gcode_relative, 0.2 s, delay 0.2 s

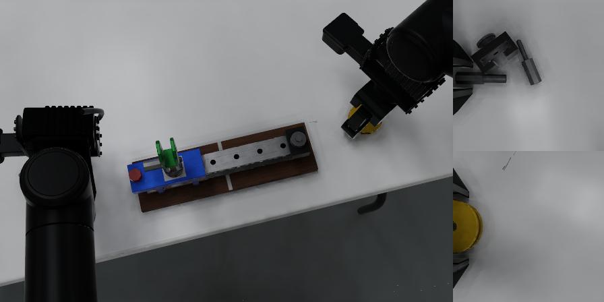R 458 -220 9, 0 0 -100, 51 -86 0, 69. L 454 275 18, 2 17 -98, 99 -11 0, 26. Camera 212 70 825, 27 -5 -96, -19 -98 0

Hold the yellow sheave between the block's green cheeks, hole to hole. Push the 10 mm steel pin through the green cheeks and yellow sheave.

T1 G91 G1 X0.0 Y0.0 Z0.0 A0.0 B0.0 C0.0 S14.6
T2 G91 G1 X0.0 Y0.0 Z0.0 A0.0 B0.0 C0.0 S0.0
